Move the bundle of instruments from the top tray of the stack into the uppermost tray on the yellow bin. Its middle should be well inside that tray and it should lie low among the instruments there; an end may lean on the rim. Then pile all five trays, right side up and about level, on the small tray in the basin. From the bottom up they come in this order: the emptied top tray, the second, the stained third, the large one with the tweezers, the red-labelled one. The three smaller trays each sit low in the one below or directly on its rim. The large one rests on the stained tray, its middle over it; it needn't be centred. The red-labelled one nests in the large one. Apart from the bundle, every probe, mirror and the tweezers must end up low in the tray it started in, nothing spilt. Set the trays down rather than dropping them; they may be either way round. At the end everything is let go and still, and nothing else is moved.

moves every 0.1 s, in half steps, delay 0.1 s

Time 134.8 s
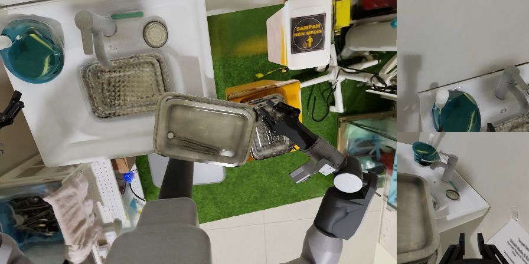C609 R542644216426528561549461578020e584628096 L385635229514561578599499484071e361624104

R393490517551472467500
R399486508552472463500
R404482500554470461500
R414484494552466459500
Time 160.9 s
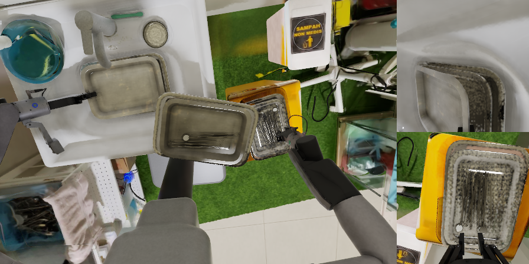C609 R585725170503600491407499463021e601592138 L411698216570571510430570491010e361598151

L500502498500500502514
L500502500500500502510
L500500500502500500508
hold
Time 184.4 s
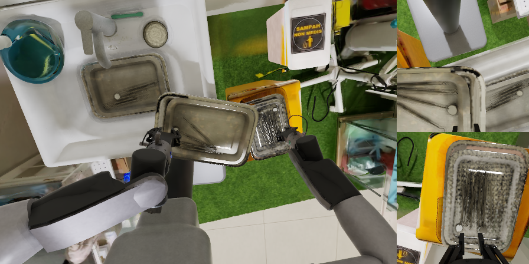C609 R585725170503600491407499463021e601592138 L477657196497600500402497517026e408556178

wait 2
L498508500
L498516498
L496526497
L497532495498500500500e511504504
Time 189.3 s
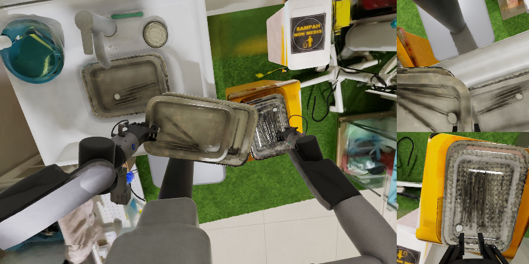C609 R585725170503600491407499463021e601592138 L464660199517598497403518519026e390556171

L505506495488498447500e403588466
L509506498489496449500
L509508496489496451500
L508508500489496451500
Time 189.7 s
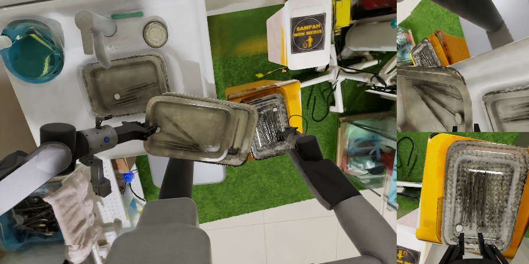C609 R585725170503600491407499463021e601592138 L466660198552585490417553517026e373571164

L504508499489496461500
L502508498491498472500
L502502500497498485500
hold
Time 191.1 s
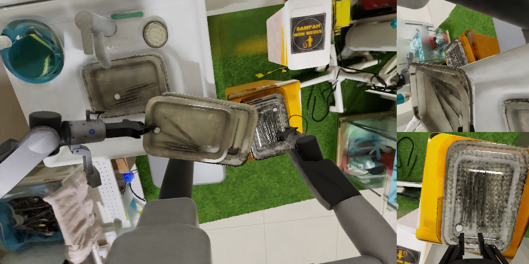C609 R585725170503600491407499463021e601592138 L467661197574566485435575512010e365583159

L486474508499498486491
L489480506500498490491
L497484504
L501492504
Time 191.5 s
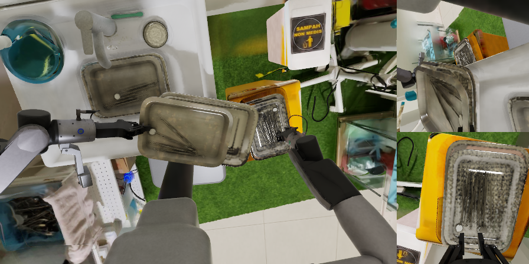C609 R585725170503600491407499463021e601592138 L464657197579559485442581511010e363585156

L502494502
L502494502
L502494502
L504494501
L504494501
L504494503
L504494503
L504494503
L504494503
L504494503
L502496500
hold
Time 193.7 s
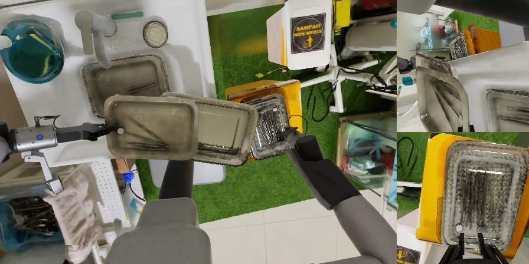C609 R585725170503600491407499463021e601592138 L441656198580559495441581504010e354585140

L375500507502478502491
L377502507502480502491
L387510505500484500491
L400520504500486500491
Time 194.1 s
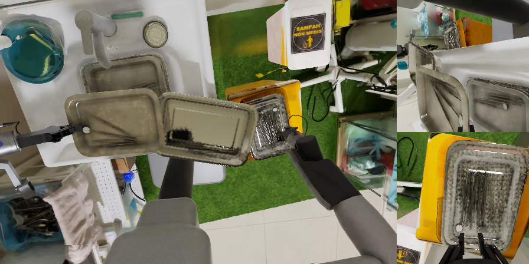C609 R585725170503600491407499463021e601592138 L414657199580560506440580496010e350586125

L429544499499490504491
L452560497499494508491
L486572501496500511491
L508574510495500513491
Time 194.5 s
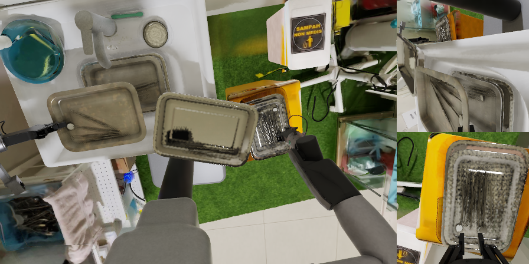C609 R585725170503600491407499463021e601592138 L400666199577563511438578492010e350587125

L526570525498502512491
L526568535499504508491
L524566543
L522566547
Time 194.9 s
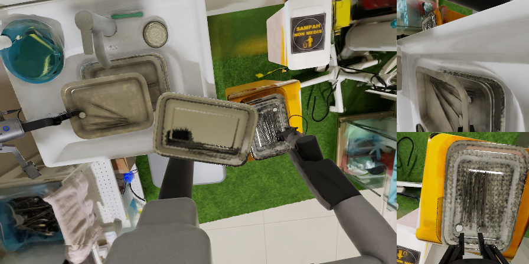C609 R585725170503600491407499463021e601592138 L404679205573568510433573492010e353590135

L521560542502500500491
L524552537
L518536524
L513524517
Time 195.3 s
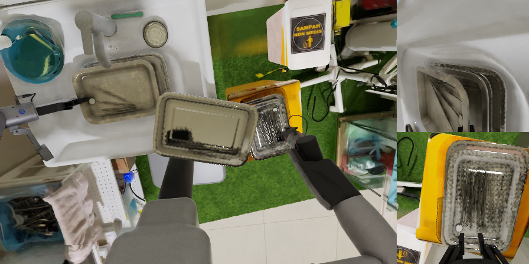C609 R585725170503600491407499463021e601592138 L409690214573568510433574493010e358595147

L504512509
L504504503
hold
hold
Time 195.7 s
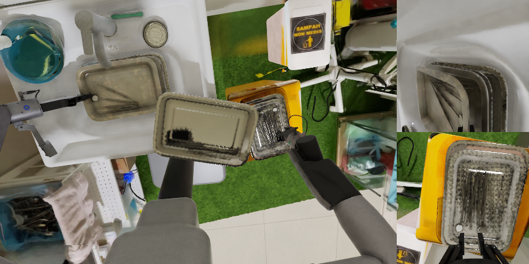C609 R585725170503600491407499463021e601592138 L410692215573568510433573493010e359597149

L504508503
L506516503
L509522504
L510524502498500502491
L508518501
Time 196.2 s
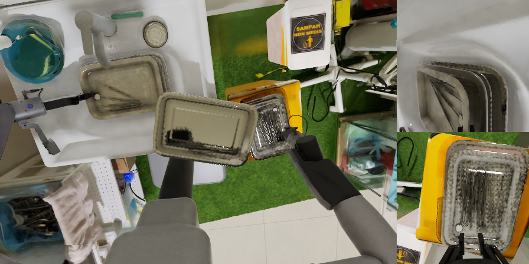C609 R585725170503600491407499463021e601592138 L411695216573568510432573493010e361598151

L506512501
L504506501
L502504500
L500502500500500502514
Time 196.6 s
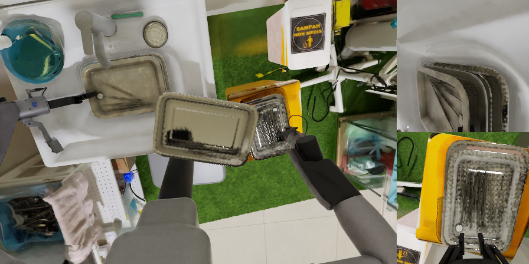C609 R585725170503600491407499463021e601592138 L412697216572568509432573492010e362599152

L500502500500500502510
L500500500500500500508
hold
hold
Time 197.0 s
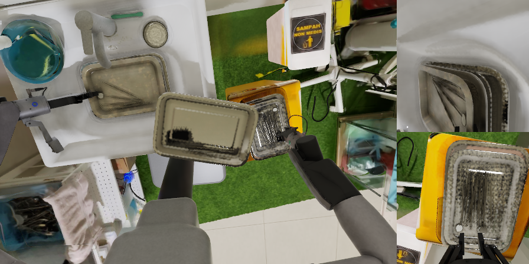C609 R585725170503600491407499463021e601592138 L412697216572569510432573492019e362599152

hold
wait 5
L498502498499500506500
L498502500500500512500
L500498500498500520500
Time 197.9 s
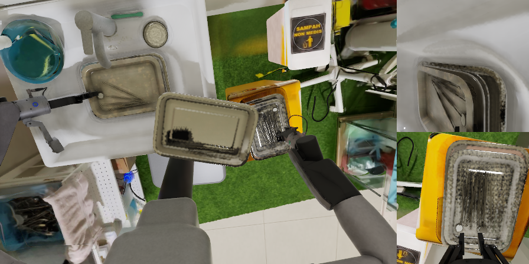C609 R585725170503600491407499463021e601592138 L412698216570571509429570492019e361598152

L498498502497500528500
L498496502498500534500
L498496502497500536500
L498496500497500536500
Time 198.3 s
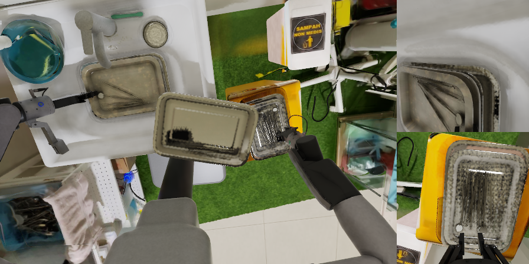C609 R585725170503600491407499463021e601592138 L410699216555583508418556489019e360595151

L498498502498502534500
L502498500496502530500
L502500502497502528500
L502502500498502522500
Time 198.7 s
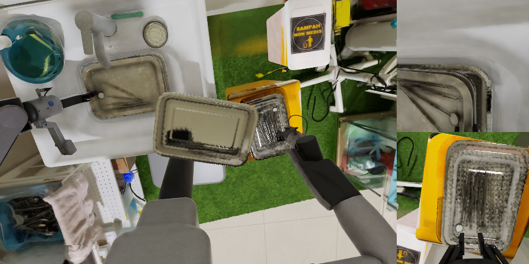C609 R585725170503600491407499463021e601592138 L409699216533594506407533487019e361590153

L502502500499502516500
L498500500500500512500
L494498499499500508500
L492494499499500506500
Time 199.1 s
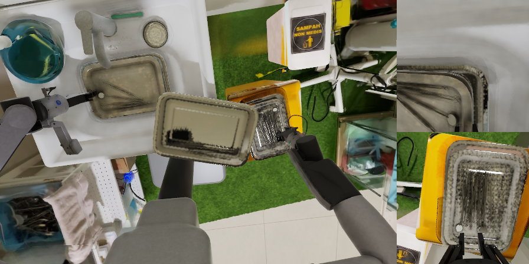C609 R585725170503600491407499463021e601592138 L408699216520598505403520487019e363589156

L490490498
L490474498
L489460496
L509438496500506502500
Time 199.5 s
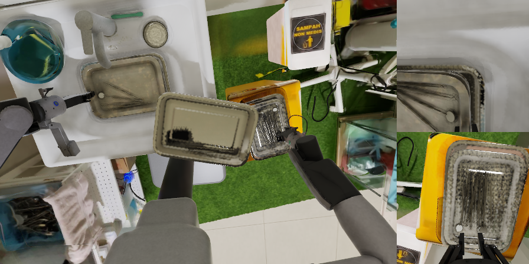C609 R585725170503600491407499463021e601592138 L407696215518598504403519487019e363587156

L530424493499510504500
L562414493501516504507e504472503
L583412493501522504507e514472515
L600412490501526504505
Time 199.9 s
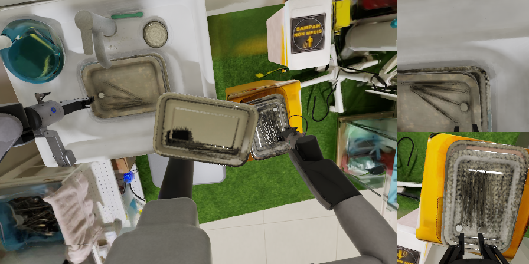C609 R585725170503600491407499463021e601592138 L412683214516599502402516492021e362582154

L600412490501526506500
L602414488501524506500
L600416488502524509500
L600434478503520515500
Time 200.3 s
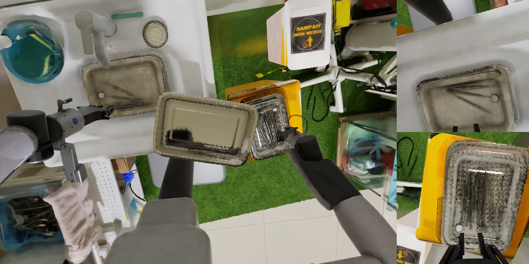C609 R585725170503600491407499463021e601592138 L435664210512599498401513510026e371572163

L599450472506514521500
L599472459507510530500
L600484454506506534500
L592498456505504527500e639440538
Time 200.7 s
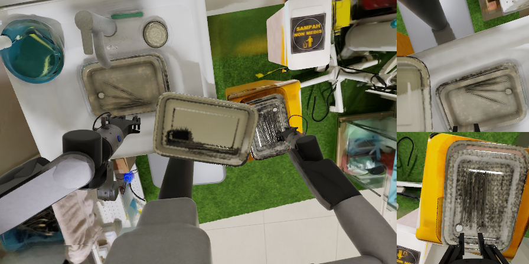C609 R585725170503600491407499463021e601592138 L454656204496600500401496516026e388562172

L577504468506504521500e630448520
L543508488505502515500
L527512495503502507500
L508508500e527484497
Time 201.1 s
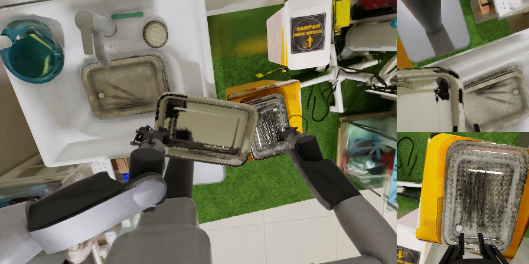C609 R585725170503600491407499463021e601592138 L468656198485599503403484518026e409554177

L500504498e518482493
L495498505
hold
hold
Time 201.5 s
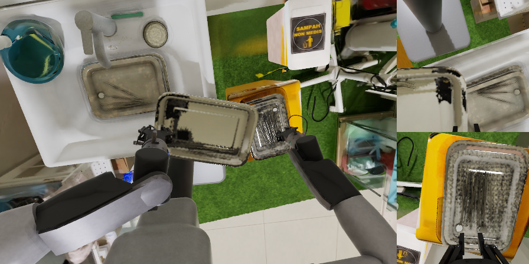C609 R585725170503600491407499463021e601592138 L469657198484599503403484517026e412552177

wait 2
L496510499
L496520497
L497532493
L500538492e521506506
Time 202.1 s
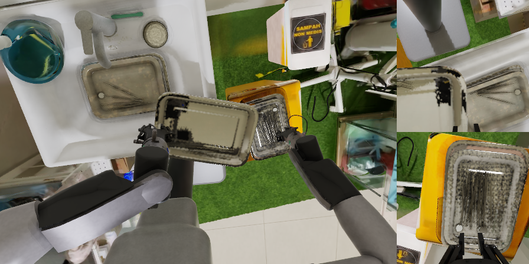C609 R585725170503600491407499463021e601592138 L469659198484599504403483517026e412553177

L499534494e522504504
L496526499
L498516502
L498508498
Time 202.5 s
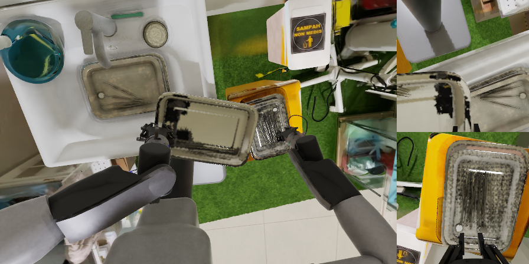C609 R585725170503600491407499463021e601592138 L469665197484599503403483517026e415554178

L500502500500500500474
L500502500500500500474
L500502500500500500484
L502502500500500500485
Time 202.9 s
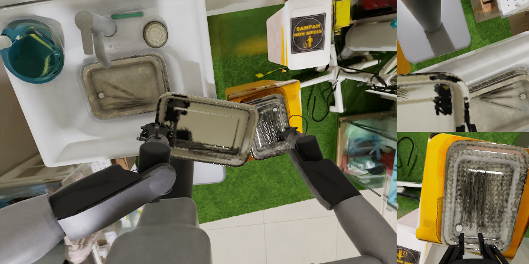C609 R585725170503600491407499463021e601592138 L469666197483599503403483517016e416554178

L502502500500500500485
L500496498500500502490
L500488498501500504490
L500476500502500509490
L502466502502500511490
L506452503504502513490
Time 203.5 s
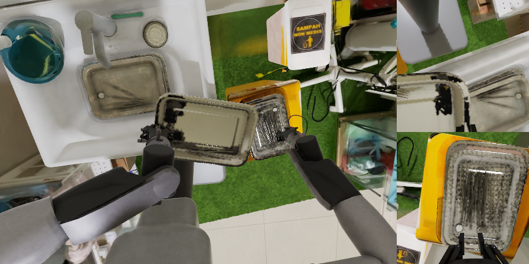C609 R585725170503600491407499463021e601592138 L468663196479598503404479517016e418553178

L507442503505502515490
L503438505505502515490e544454472
L499440506505500515490e545452468
L480458510506500513490
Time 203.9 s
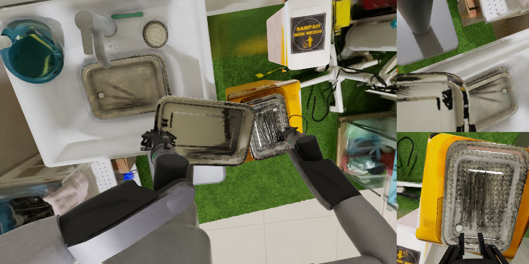C609 R585725170503600491407499463021e601592138 L469652196470595504406470517014e423547174

L469478515505502507490
L464490509
L466494508e495476483
L479496504e505480485
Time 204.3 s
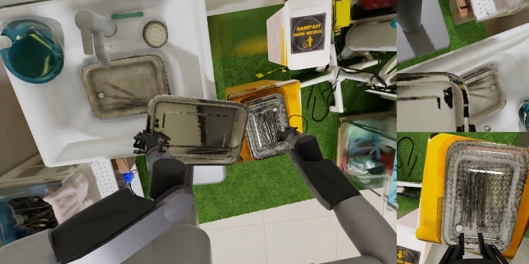C609 R585725170503600491407499463021e601592138 L465648197467594506407466517013e424542171

L487496506
L493500503
L496500501
L496500501
L496500501
L496498501
L496498501
L496500501
L496500501
L496500501
L496500501
L496500501
L496504499500498500490
L494508497498496498490
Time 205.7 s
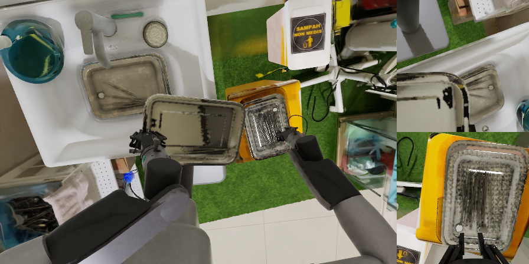C609 R585725170503600491407499463021e601592138 L463648198466594507408465517013e424540170

L496518491498494491490
L494526487498492487490
L495530481499490484490
L496532479497490483490
